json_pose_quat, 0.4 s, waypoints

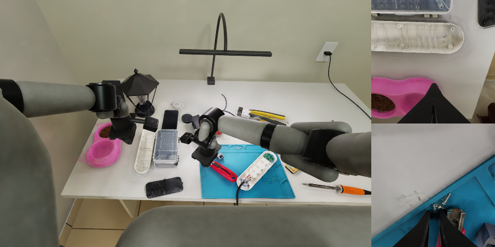R 437 -20 16, 0 1 -100, 78 -62 0, 11. L 451 249 134, 0 0 -100, -100 -1 0, 0. Base. Camera 61 60 639, 69 -1 -73, 0 -100 1
{"right": {"position": [0.437, -0.020, 0.016], "rotation": [0.002, -0.900, -0.436, -0.003], "gripper": 0.011}, "left": {"position": [0.451, 0.249, 0.134], "rotation": [0.001, 0.712, -0.703, 0.001], "gripper": 0.000}, "base": [0.000, 0.000, 0.000]}

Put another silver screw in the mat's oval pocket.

{"right": {"position": [0.436, -0.017, 0.015], "rotation": [0.001, -0.898, -0.440, -0.002], "gripper": 0.000}}
